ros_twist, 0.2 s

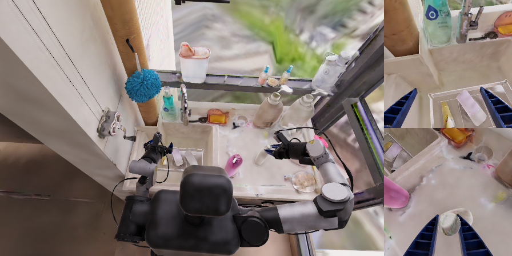R 411 -404 159, 41 47 -78, 72 -69 -4, 28. L 438 205 103, 81 -15 -57, -16 -99 3, 102. Camera -90 11 1187, 51 2 -86, 6 -100 2

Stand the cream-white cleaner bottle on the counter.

right_twist: {linear: {x: -0.003, y: 0.001, z: 0.010}, angular: {x: -0.07, y: -0.13, z: 0.02}}
right_gripper: {position: 0.011}
left_twist: {linear: {x: 0.000, y: 0.000, z: 0.000}, angular: {x: 0.00, y: 0.00, z: 0.00}}
left_gripper: {position: 0.102}
